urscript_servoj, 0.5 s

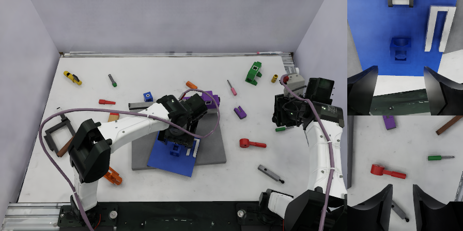R joints -16 67 64 -51 -18 -22, 278 -349 200, 63 13 -77, 19 -98 -1, 30. L joints -55 110 93 -63 -10 -38, 228 0 110, 25 -4 -97, -26 -96 -3, 68. Camera -168 9 954, 52 0 -86, -1 -100 0
servoj([-0.2833, 1.1693, 1.1205, -0.8929, -0.3107, -0.3844]) # right
rq_move(170) # right
servoj([-0.9648, 1.9257, 1.6312, -1.0923, -0.1821, -0.6669]) # left
rq_move(60) # left

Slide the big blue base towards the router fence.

rq_move(168) # right
servoj([-0.9591, 1.8944, 1.5819, -1.0478, -0.1481, -0.6448]) # left
rq_move(59) # left
